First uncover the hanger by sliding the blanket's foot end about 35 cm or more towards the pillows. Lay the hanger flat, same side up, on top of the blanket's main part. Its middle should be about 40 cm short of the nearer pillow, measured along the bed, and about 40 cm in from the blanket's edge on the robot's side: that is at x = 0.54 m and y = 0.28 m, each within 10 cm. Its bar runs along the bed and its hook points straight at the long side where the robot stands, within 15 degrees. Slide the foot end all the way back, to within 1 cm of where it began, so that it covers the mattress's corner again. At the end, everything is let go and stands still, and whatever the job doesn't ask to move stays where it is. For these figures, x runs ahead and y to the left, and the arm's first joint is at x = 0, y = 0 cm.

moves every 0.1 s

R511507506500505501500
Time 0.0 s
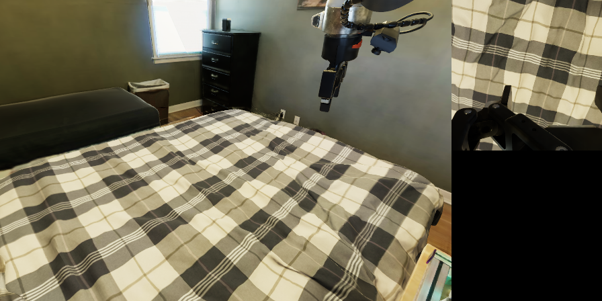C531 R571548388515598511445517418088e642481292

R523515512500510501500
R532520517501514502500
R537524522502516502500
R539524523503517502500
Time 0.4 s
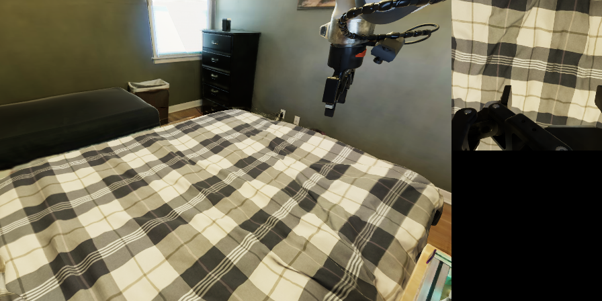C531 R577553392515599507437515424088e643481293

R538523522503517502500
R539522521503517502500
R539522521503517502500
R538522521504517502500
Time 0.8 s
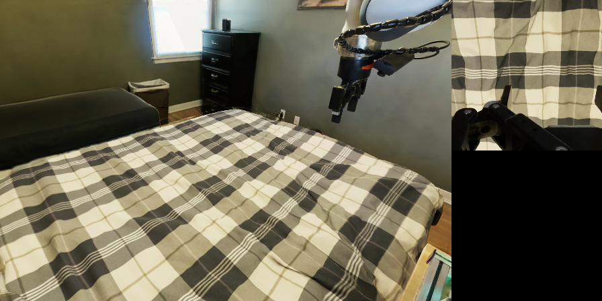C531 R588560398514599505425514435088e643481293

R538523522504517502500
R539523522504517501500
R538523522503517501500
R538524523503517501500
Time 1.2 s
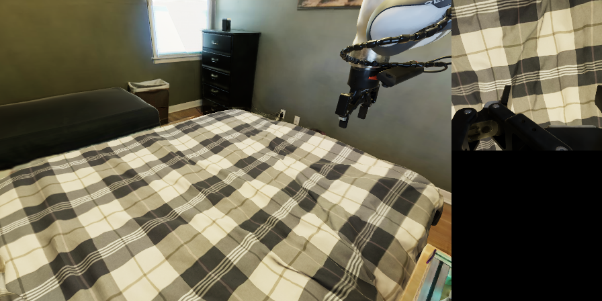C531 R601568404513599504415513450088e643481294

R538524524503517501500
R537524524503517501500
R538524524503517501500
R539525525503517501500
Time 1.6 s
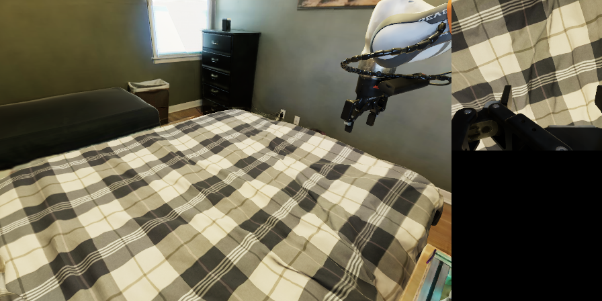C531 R612575409511599502407511464088e642481297

R538524524503517500500
R538524524502517500500
R538524525502517500500
R537524525502517500500
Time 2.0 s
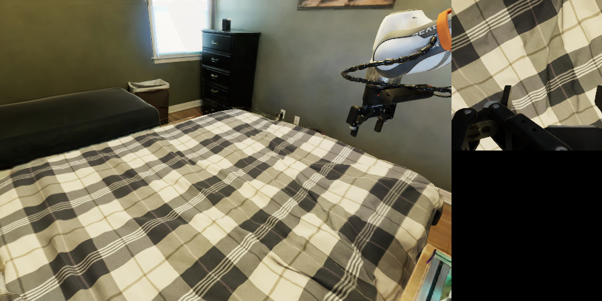C531 R623582415511599501403511480088e641481302

R538524525502517501500
R538524526502518501500
R537522526502517501500
R536522527502518502500
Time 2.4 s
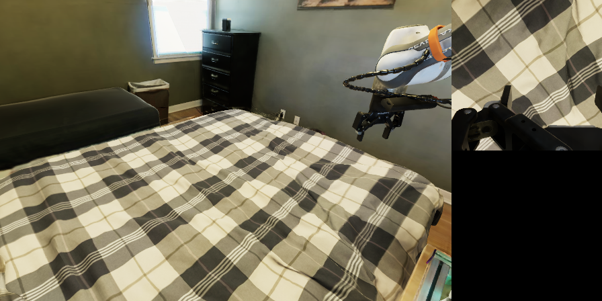C531 R634590420510599501401510495088e640481308

R535522528502518502500
R534522528502518502500
R535523529502518502465
R536524530501518502465
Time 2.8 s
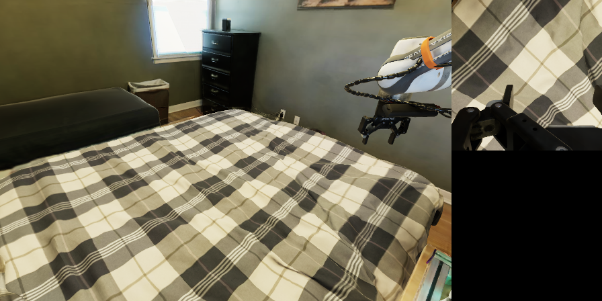C531 R645596426509600500401509511081e638482316

R536523529501518502468
R537524530501518502477
R537524531502518502486
R536523530502518502500
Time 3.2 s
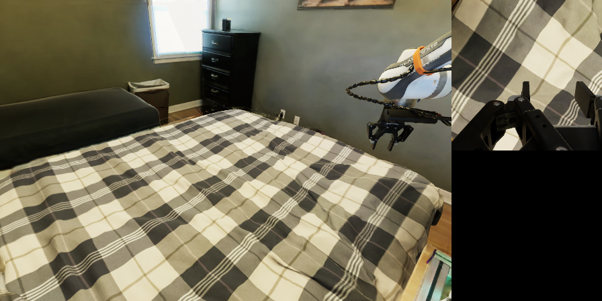C531 R655603431507600499404507527053e637485326

R537524530502518502500
R538524530502518502500
R538524530502518502500
R539524531502518501500
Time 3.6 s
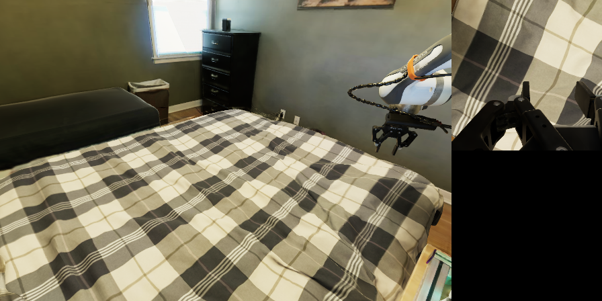C531 R664610436505600499409505541053e637488335

R539524531501518501500
R538524531501518501500
R538525531502518501500
R539525531502518502500
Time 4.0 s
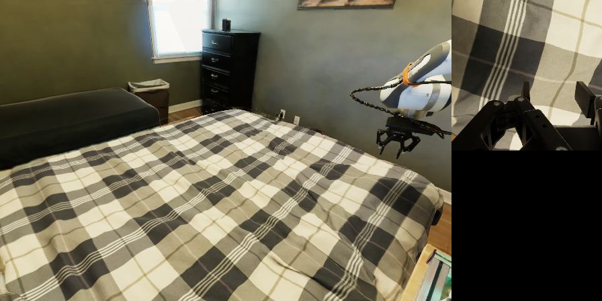C531 R675616442503600498417504555053e638494345

R539524530502517502500
R540524531502518502500
R540525531501518501500
R538524531501518502500
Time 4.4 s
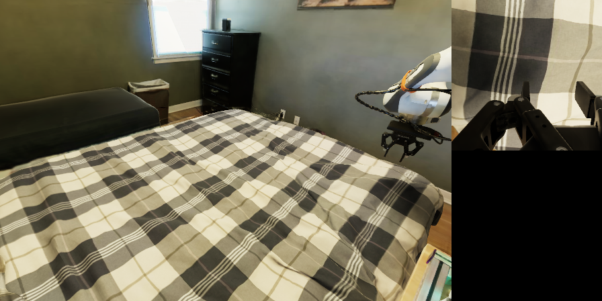C531 R688624449502600499428501569053e641502355

R537526530501514502500
R537526530500510502500
R535526528500507502500
R533529528500505502500
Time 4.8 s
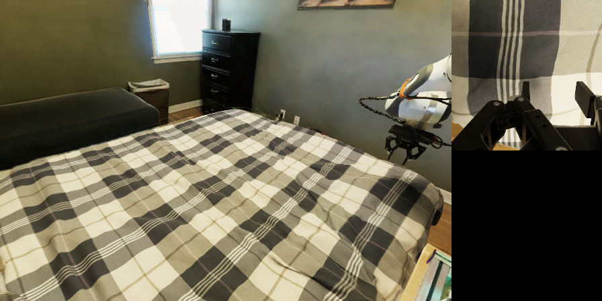C531 R698631454502600500434501575053e644510363

R531532527500503502500
R528534526
R524538524
R520541522
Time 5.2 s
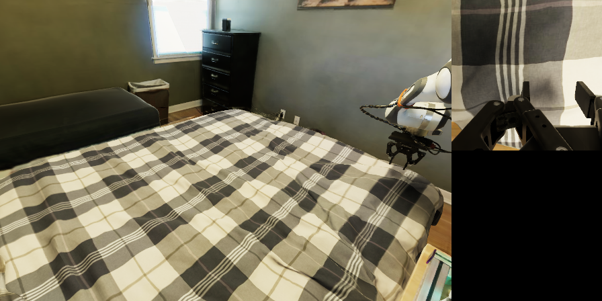C531 R706641459502600499437502577053e649520369

R517540520501499503500
R512530517501499503500
R509526515501499503500
R506521513502499503500
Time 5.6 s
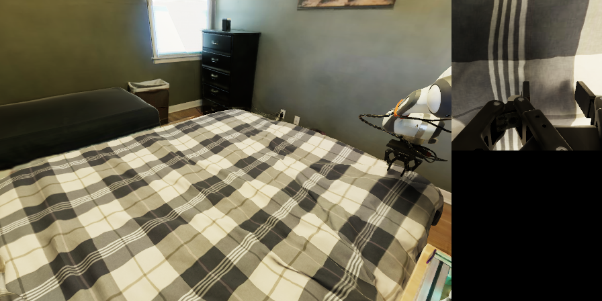C531 R711653462502600498437503577053e653531374

R503519512502499503500
R503516510502499502500
R503514510
R503512510502500502500
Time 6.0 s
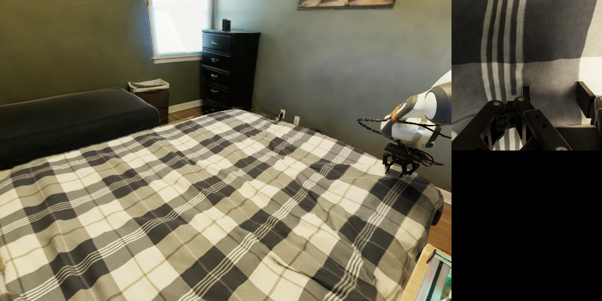C531 R711658463502600497436503577053e654535375

R503510510503500502500
R504510510503500502500
R504509509503500502500
R504508509503500502500
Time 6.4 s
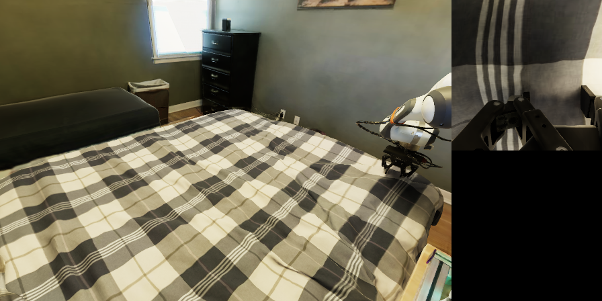C531 R711660463501600497437503577053e655538376

R503506509503500502500
R503503509503500502500
R502501509503500502500
R502500509503500501500
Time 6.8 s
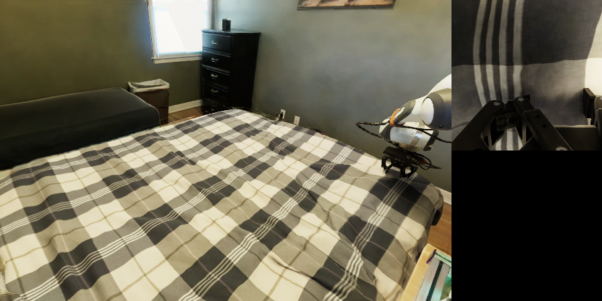C531 R712662463501600497437503577053e655539376

R501500508503500502500
R501500508503500502500
R502500507
R502500504
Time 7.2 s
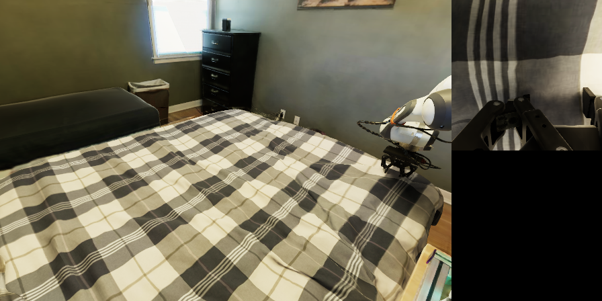C531 R712662465500600499437500578053e656540376

R502501502
hold
hold
hold
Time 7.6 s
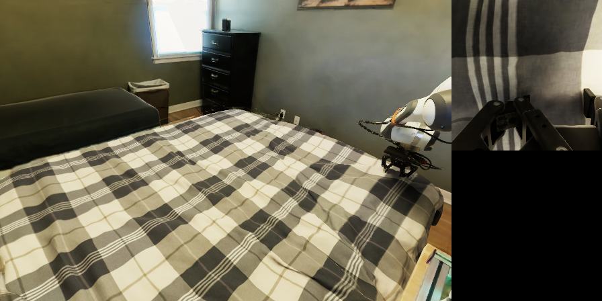C531 R712662465499600500437499577053e657540376

hold
hold
hold
R500499500500500499460
R500499500500500499460
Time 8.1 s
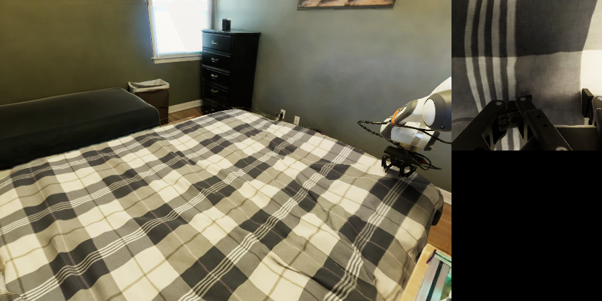C531 R712662465499600500437499577045e657540376

R499499499499500499460
R499499499499500500460
R499499499499500500469
R500499498499500500478
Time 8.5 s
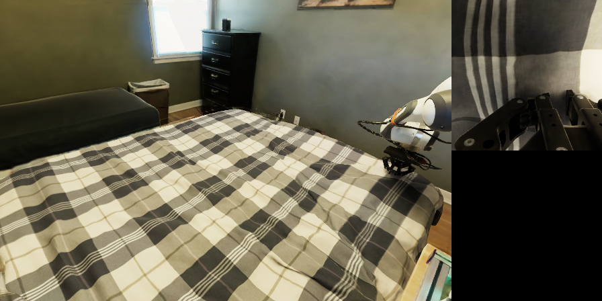C531 R712662466499600500437499577019e657540376

R499499499499500500482
R499499499499500500482
R499499499499500500483
R499499499
R499499499
R499499499
R499499499
R493503493
R486507487
R474507478
R463507468
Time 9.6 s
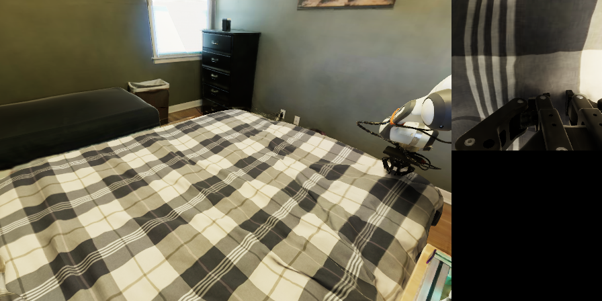C531 R712662465500600500436500577018e656540376

R458507464
R452506459
R448506457
R450506458
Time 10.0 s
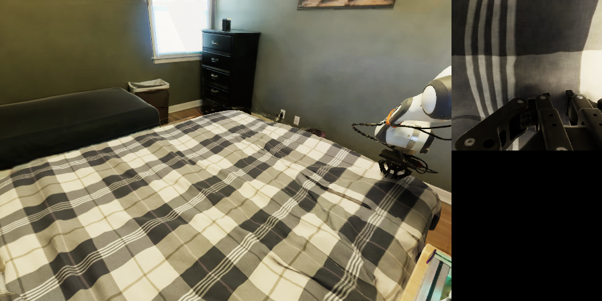C531 R702662457501600499436501577018e650531374

R448506456
R447506455
R449506458
R448506457
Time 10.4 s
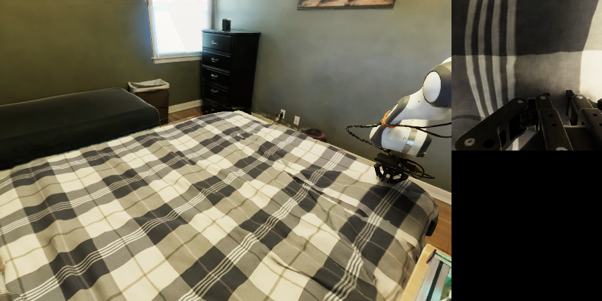C531 R693662450501600499436501576018e645523372

R447506456
R450505458
R448505457
R447505456
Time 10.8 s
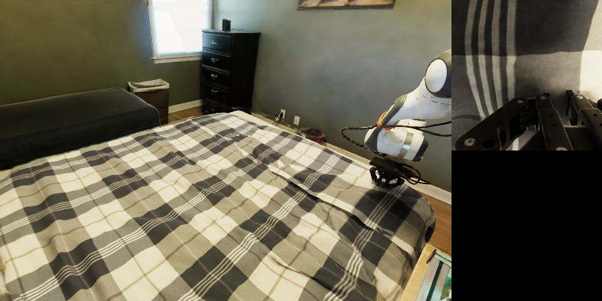C531 R682662440501600499436501576018e639517368

R450505458
R449505457
R448505456
R450505459
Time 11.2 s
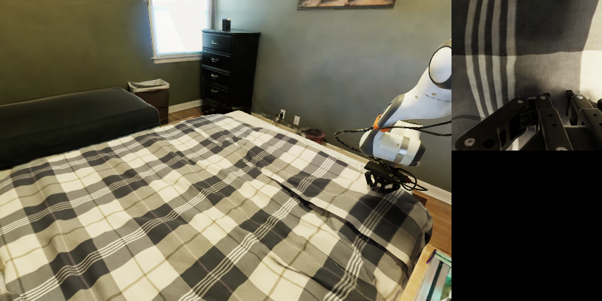C531 R671662432501600499435501576018e635511364

R449505458
R448505457
R451505459
R450505458
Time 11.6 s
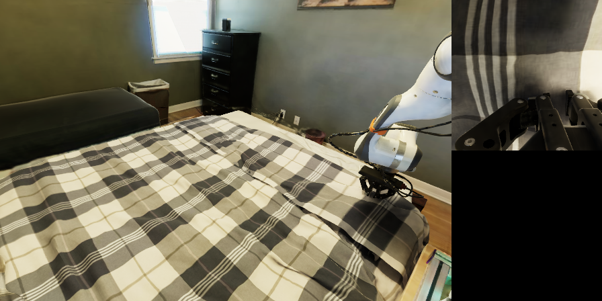C531 R661662423500600499436501576018e632507360

R449504457
R452504460
R451504459
R453504461
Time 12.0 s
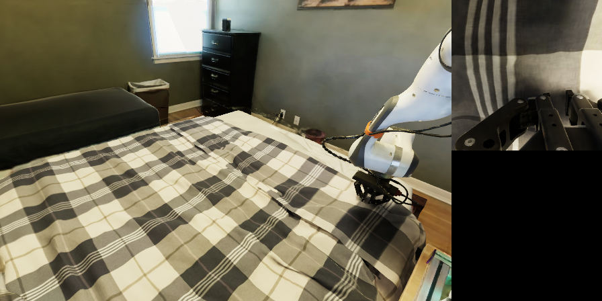C531 R651662414500600499436500576018e628503357

R456504463
R463504469
R468504473
R472504476
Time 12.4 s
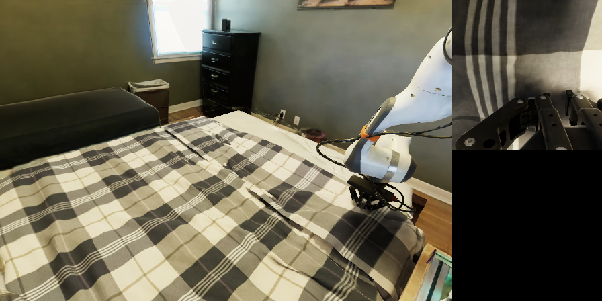C531 R643662408500600499436500577018e626501354

R475504479
R477504480
R480504483
R487500489501501500535
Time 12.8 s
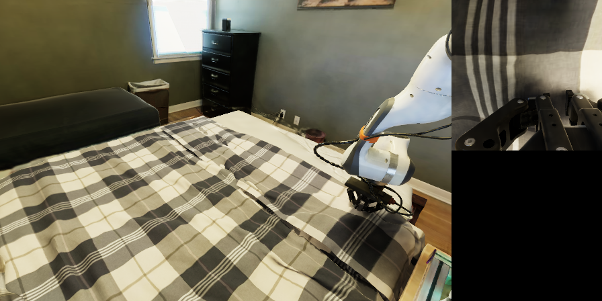C531 R639662405499600499436500577018e625500353

R494496495501501500535
R496496496501501500535
R498496496501501499526
R499496496501501499517
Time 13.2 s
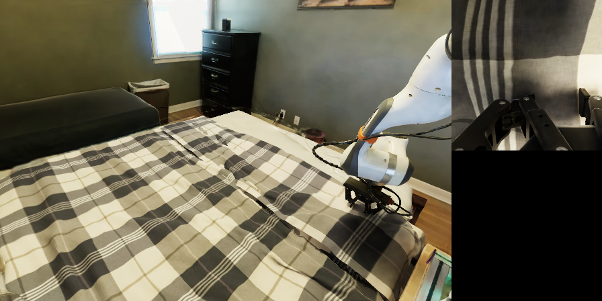C531 R638662405499600499435500576049e624500352

R500496496501501499509
R500496496
R501497496
R501497496
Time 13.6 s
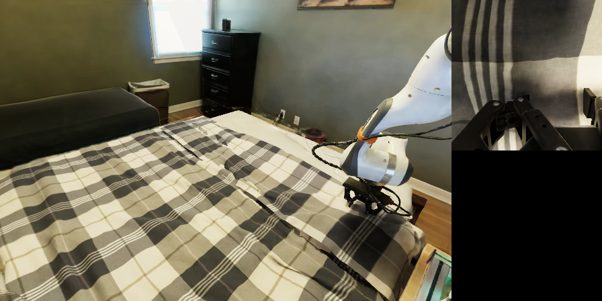C531 R638662405500600499436500577053e624500352

R501496497
R501496499
R500496500
R500498500
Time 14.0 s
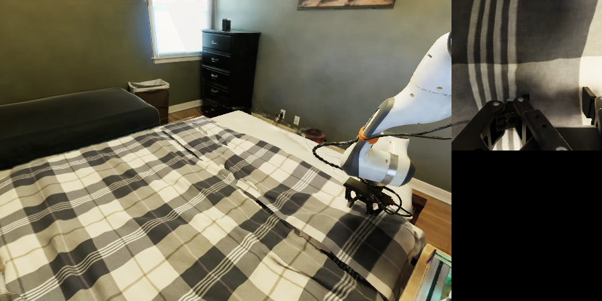C531 R638662404500600500436500577053e624500351

hold
hold
hold
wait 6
R507483507
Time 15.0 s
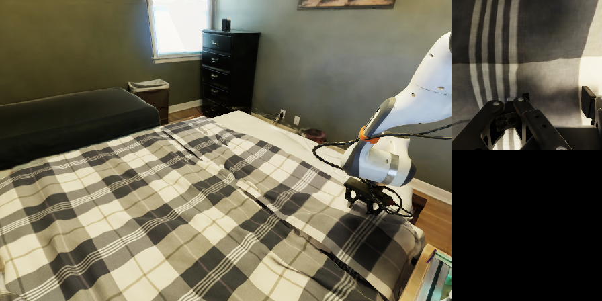C531 R638661404500600500436500577053e624499351

R514466514
R522456527499505501500
R523451536498510504500
R521463542498513505500
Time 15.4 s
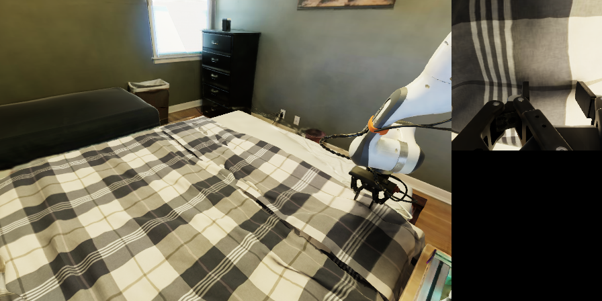C531 R645651411501600501440500580053e625496346

R520477545498514505500
R516491541497512503500
R516501542497512503480
R518507544496513502480
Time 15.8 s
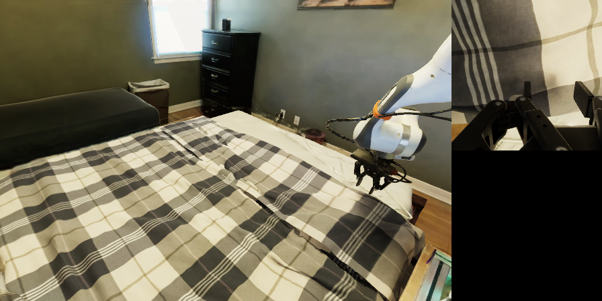C531 R649645423498600502451498587046e627496347

R519510543496512502483
R519510546497513503492
R519510549497514504500
R517509547497513504500
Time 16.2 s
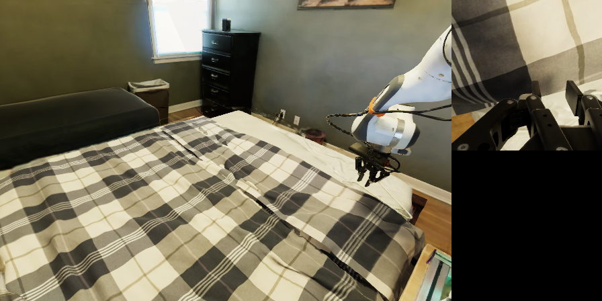C531 R655646435498600500462499592033e627502354

R517509549497513504500
R517509550498513504500
R515509548498512504500
R515509549498513504500
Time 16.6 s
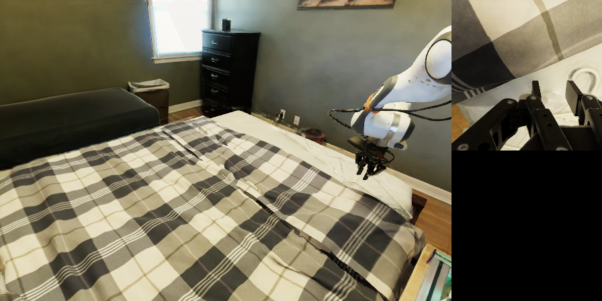C531 R660647447496600500474499597033e628508361

R515509551498513505500
R514509548498512505500
R515515549498512505500
R514521548498513505500
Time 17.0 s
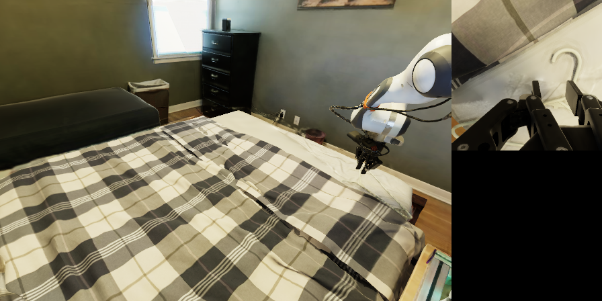C531 R665648459495600500487499599033e631517368

R512524545498512505500
R509534541498510505500
R506540536498508505500
R503542532499506505500
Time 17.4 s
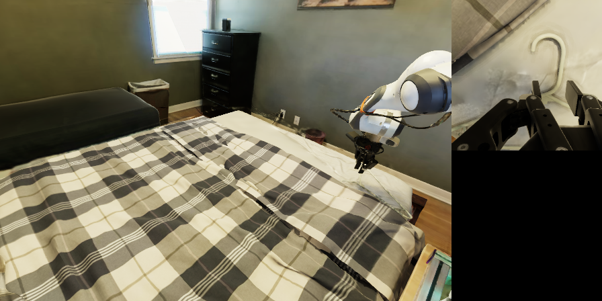C531 R670655468494600500497500600033e634528374

R500533524499504504500
R497529520499502504500
R495525516499501505500
R493521514500501505500
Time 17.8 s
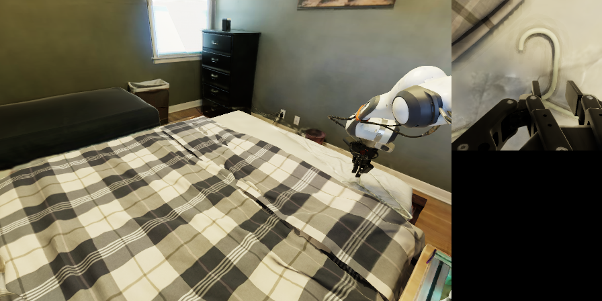C531 R672664472494600500500500600033e636537378

R494520512500500505500
R495517510500500505500
R495515509500500505500
R494514509500500505500
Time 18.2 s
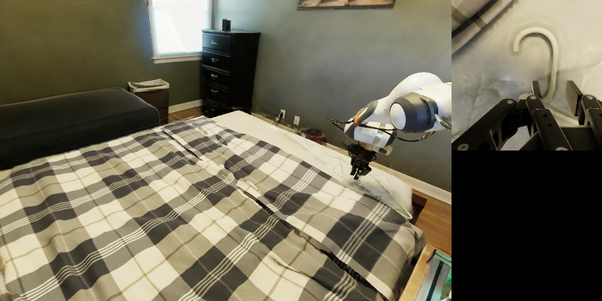C531 R672668473494600499500501600033e637541379

R494513509500500505500
R494513508500500504500
R493512507500500504500
R493509507500500504500
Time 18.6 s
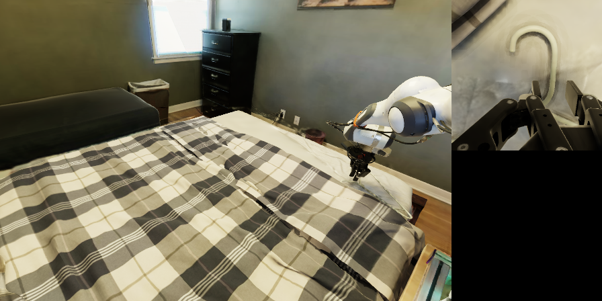C531 R672671474494600499500501600033e637544380

R493506506500500505500
R493504506500500505500
R493503506500500505500
R493503505500500505500
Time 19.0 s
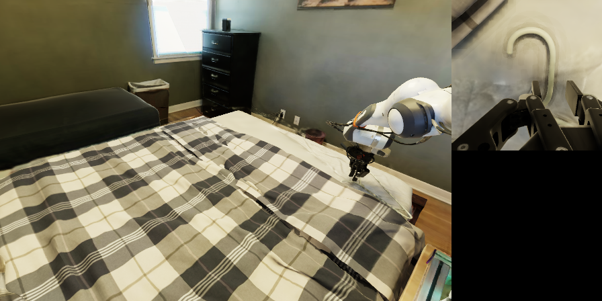C531 R672671474493600500501500600033e638545380

R494503504500499504500
R497503502
R498502501
hold
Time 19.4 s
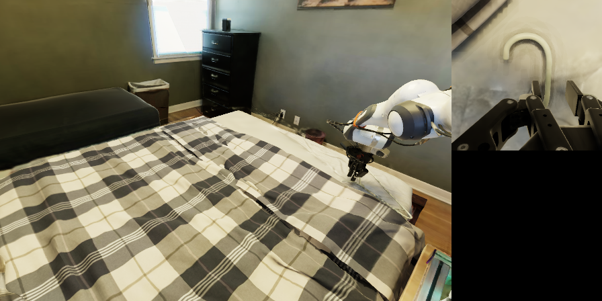C531 R671672475490599500501501600033e638547380

hold
hold
hold
hold
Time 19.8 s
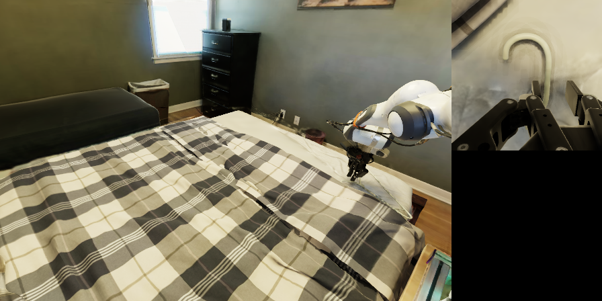C531 R670672475490599500500500600033e639547381

hold
R500506498
R499514498
R499517498
R500518499
R502516502501500499493
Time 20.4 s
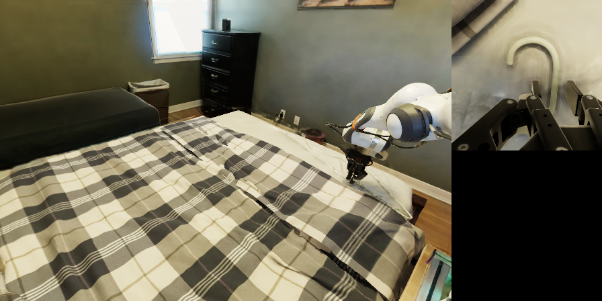C531 R670676474489599498500502600032e639549381

R503513504501500499493
R503510505502500499495
R503509505
R502503504
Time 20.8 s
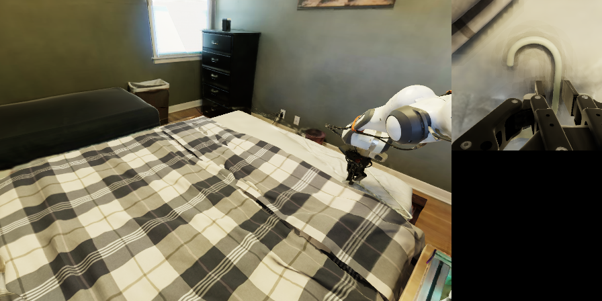C531 R670677474489599498500502600026e639550381

R502500504
R502500504502501498474
R502500504502501498474
R502501503502501498477
